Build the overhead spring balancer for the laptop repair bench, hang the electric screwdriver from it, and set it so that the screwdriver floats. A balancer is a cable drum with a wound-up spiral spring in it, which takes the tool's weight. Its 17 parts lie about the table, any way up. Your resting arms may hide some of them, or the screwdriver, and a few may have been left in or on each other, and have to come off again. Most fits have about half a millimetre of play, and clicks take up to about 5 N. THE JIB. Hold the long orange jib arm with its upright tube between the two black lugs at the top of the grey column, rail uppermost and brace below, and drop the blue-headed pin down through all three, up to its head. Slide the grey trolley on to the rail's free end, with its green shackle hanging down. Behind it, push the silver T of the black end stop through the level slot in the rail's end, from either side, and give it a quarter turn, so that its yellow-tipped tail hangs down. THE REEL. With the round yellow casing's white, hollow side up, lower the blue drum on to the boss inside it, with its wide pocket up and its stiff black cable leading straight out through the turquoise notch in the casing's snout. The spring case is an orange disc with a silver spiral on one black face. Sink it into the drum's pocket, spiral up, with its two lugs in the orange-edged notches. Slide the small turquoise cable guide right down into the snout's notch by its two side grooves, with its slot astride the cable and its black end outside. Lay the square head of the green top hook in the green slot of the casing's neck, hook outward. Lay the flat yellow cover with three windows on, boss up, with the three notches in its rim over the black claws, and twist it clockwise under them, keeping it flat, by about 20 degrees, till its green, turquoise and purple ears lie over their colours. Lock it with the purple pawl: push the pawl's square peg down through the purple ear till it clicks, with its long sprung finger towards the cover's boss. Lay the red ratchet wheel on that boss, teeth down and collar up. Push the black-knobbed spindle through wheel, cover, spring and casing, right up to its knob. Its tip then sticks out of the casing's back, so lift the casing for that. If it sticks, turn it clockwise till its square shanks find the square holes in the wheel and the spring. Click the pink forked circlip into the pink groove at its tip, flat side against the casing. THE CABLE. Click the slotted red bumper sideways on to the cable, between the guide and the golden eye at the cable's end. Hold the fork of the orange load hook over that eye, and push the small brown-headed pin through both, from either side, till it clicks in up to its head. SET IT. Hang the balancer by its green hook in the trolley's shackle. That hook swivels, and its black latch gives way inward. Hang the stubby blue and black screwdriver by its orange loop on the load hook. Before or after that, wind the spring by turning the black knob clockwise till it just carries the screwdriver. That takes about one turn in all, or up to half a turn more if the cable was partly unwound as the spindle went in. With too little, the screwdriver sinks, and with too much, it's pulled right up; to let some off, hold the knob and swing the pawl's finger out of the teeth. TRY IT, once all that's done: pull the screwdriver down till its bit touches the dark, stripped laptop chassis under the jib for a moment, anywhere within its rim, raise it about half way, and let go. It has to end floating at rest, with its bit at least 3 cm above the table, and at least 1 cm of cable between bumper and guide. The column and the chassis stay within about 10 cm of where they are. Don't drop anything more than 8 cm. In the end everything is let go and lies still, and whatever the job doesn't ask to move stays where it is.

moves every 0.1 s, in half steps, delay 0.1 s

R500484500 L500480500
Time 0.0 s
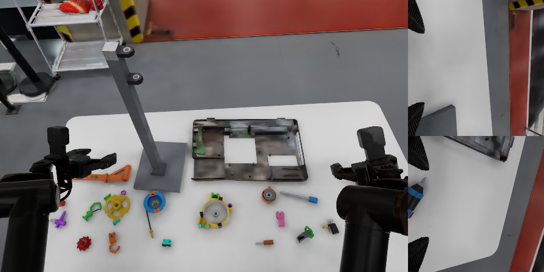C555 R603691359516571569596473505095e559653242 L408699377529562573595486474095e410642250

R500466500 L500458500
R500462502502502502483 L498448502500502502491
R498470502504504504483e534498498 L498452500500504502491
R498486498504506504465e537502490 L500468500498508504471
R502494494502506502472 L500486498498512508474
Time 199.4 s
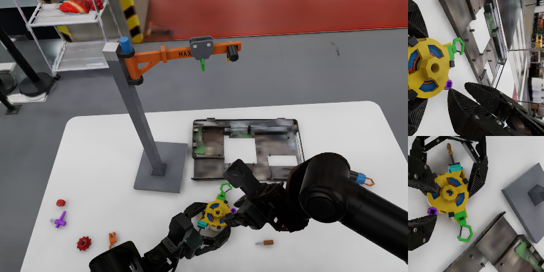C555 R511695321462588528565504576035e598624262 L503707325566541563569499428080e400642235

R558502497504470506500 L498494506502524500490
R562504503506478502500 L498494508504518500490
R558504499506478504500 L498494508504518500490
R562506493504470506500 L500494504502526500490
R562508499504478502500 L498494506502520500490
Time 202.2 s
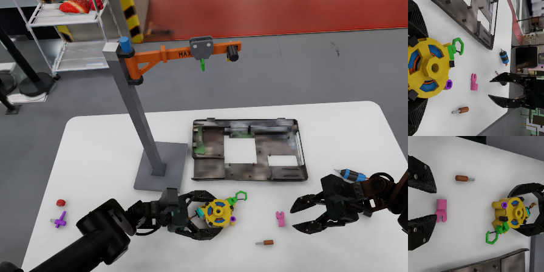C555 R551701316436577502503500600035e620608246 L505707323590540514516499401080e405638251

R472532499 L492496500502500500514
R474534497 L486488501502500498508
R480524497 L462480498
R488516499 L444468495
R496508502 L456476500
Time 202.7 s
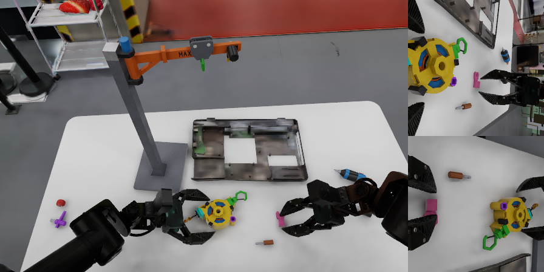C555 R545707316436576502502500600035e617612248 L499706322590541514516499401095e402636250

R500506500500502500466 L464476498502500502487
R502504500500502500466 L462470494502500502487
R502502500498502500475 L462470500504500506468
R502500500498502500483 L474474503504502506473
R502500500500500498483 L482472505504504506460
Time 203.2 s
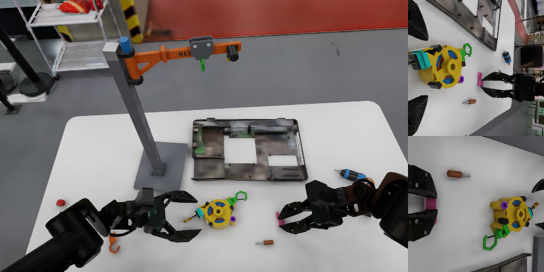C555 R545708316435576502503500600018e617612248 L489701320589544514515501401074e393630247

R502502500500500498483 L478474505504504508472
L464460504505504512472
L450450504505506516484
L466462506505506512491
L466464508505506512500
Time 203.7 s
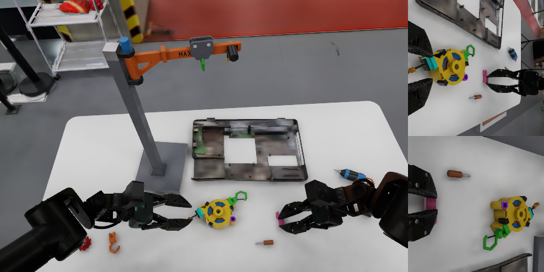C555 R545708316436577502503500600018e617612248 L481694320584553511511504401033e386622246

L452460500505508516500
L436450507507506520500
L464466506505504512500
L462478506505504512500
L442488499505506518500
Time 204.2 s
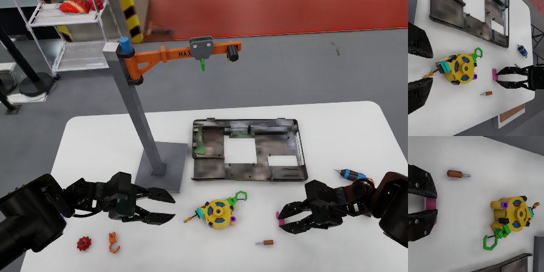C555 R545708316436577502503500600018e617612248 L469687320577564509505508400031e380613244

L426484507507506522500
L458486504503504514500
L460490504503504514500
L442494499503506520500
L426494505505506524500
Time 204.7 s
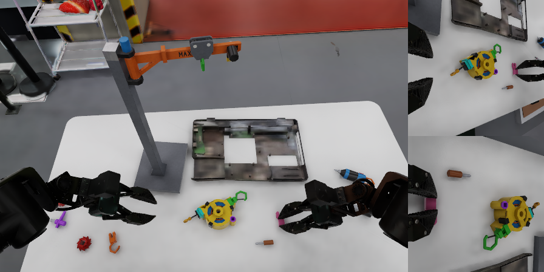C555 R545708316436577502503500600019e617612248 L455686319566575507498510401031e377607242

L458492504503504514500
L458494502503502514500
L442496499503504522500
L434494503505504524500
L436492503505504526500
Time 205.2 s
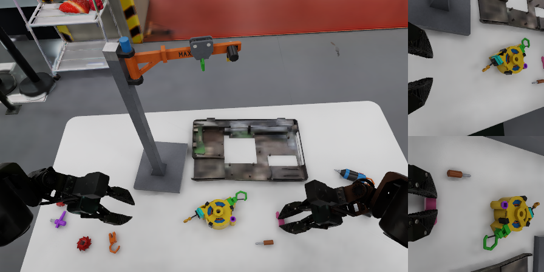C555 R545708316436577502503500600019e617612248 L439687319551586506492512401031e374602240

L430494501503504528500
L444492503503502522500
L444494503503502524500
L436494501501502530500
L450492504501502522500
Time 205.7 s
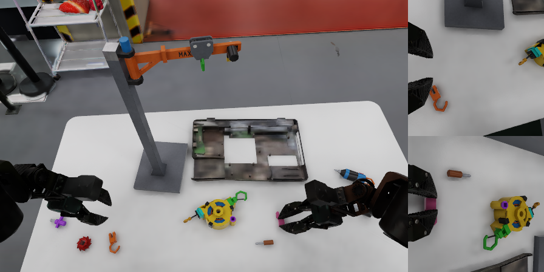C555 R545708316436577502503500600019e617612248 L422687319528596506487510401031e373598238

L450494504501502524500
L436498501498502532500
L460496502501502522500
L462508502499502522500
L444520499496500532500
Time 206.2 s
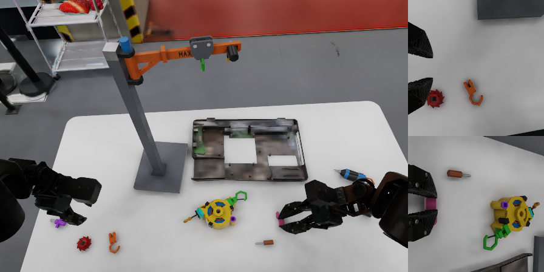C555 R545708316436577502503500600019e617612248 L407687318505600504484505401031e373598239

L466514502499500520500
L470518503497500520500
L454526504495500530500
L474524501495502520500e513528515
L476520501497500516500e511524513
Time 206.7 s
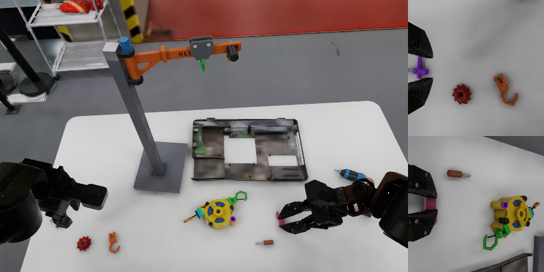C555 R545708316436577502503500600018e617612248 L396693318481598500484497401031e376602244

L470520501497498518500
L474520499495500518500
L480514503495500514500
L490506504498500508500
L492504504500500506500
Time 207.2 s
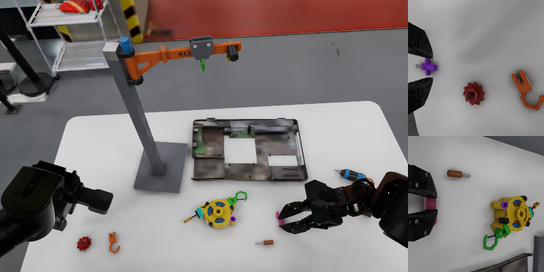C555 R545708316436577502503500600018e617612248 L389698317467594496485491402031e379607247

L490504504500500508500
L490506504498500508500
L490506506498500506500
L490504506500500506500
L490504504500500508500
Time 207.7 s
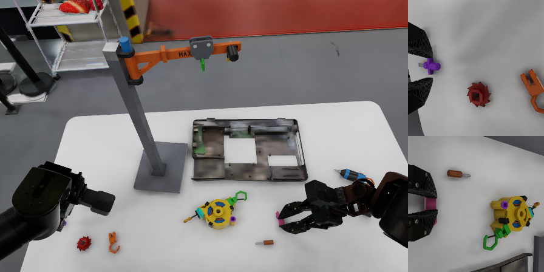C555 R545708316436577502503500600018e617612248 L386701317461592494486488402031e381608249

L494502504
L500500504
L502496504
L502496504
L502496504
L502496504
L502496504
L502498504
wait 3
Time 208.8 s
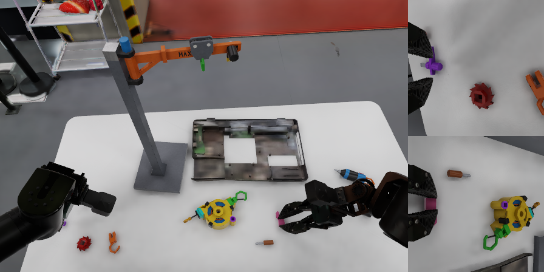C555 R545708316436577502503500600018e617612248 L385701318458591494486487402031e381609249

R502480500 L494514500508504498500
R502460500 L486528499514508499500
R488434501502502508490 L479538487514508499500
R474418505505504514490 L483540487514508497500
R482444505504502510490 L489526485506504498500
R478454501503502514490 L495514486
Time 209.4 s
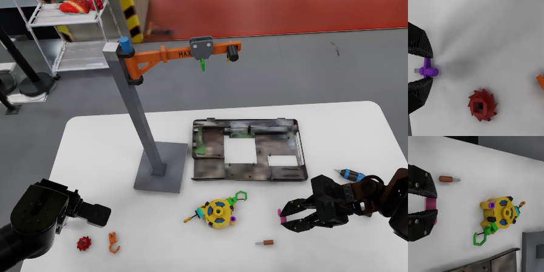C555 R544698315434575504506501600018e621608245 L381707319460591509480500402031e378609244

R466452498503506520490 L498510494
R468454496503506520490 L496512494
R474462495503504516490 L496512494
R478466497503504514490 L500510494498502500469
R480470499501502512490 L500506494498502500469
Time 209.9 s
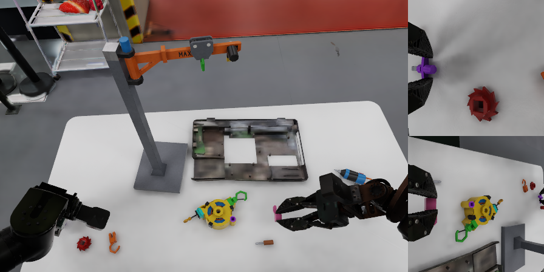C555 R539690314425566508511500599018e623606242 L380709319460591509479501402027e378609244

R482474499502500510490 L500504494498500500477
R482474501504500510490 L498504494498500500487
R484476501504502510490 L498504494498500500487
R484476499502502508490 L498504496498500500487
R484476499502500508490 L498504496
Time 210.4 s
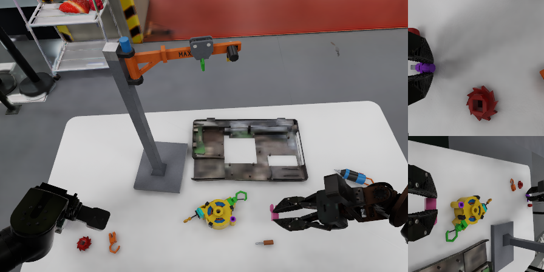C555 R536686314421561510513500599018e624605240 L381709318460591509479501402014e378609244

R486480503502500508490 L498504496
R492486504 L500504496
R494488504 L500504496
R492488504 L500504496
R494488506 L500504496
R494486504 L500504496
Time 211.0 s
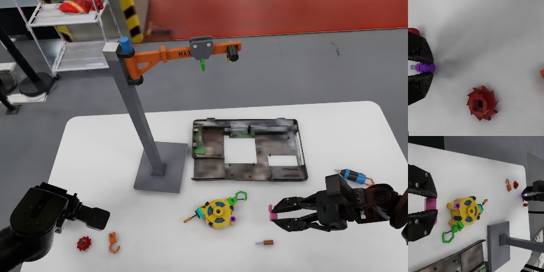C555 R535685313420558511514501599019e624605240 L381709318460591509479500402014e378609244

R494490502 L500504496
R496494502 L500504496
R498496502 L500504496
L500504496
L500504496
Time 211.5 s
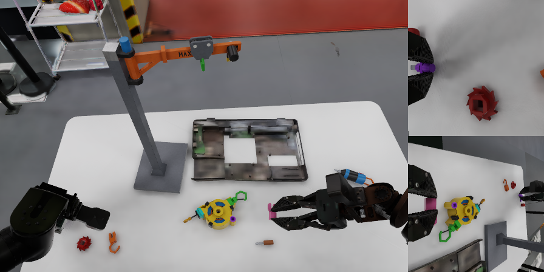C555 R535684314419557511514500599019e624605240 L381709318460591509479500402014e378609243

L500504496
L500504496
L500504496
L500484496
L500464496
L504444502504500498490
L508434506506498496490
L522452505514494491490
L536468510523490483490
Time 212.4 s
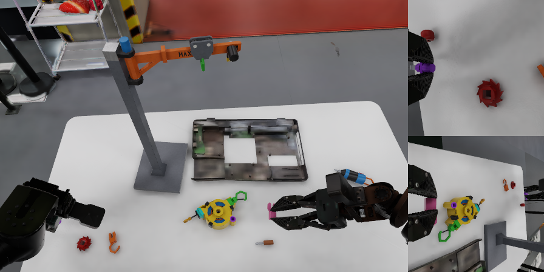C555 R535684314419557511514500599019e624605240 L382699317462592510481503402014e375605240

L548486500523488479490
L550490498525486477490
L554494497523486475490
L552492496523486475490
L556490499521486473490
